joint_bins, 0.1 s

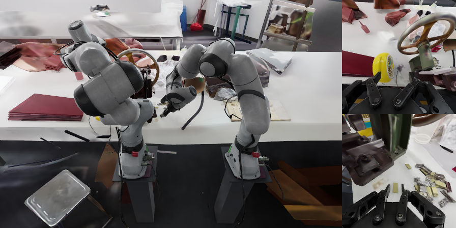R joints 72 30 -16 -124 145 166 -145, 362 157 14, 31 54 -79, 87 -49 1, 39. L joints 14 -50 22 -154 2 128 29, 347 513 368, 45 -3 -89, 1 -100 4, 88. Camera -724 101 966, 75 0 -66, 0 -100 0

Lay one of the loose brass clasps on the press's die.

128 127 128 128 127 128 128 1 128 128 128 128 128 128 128 253
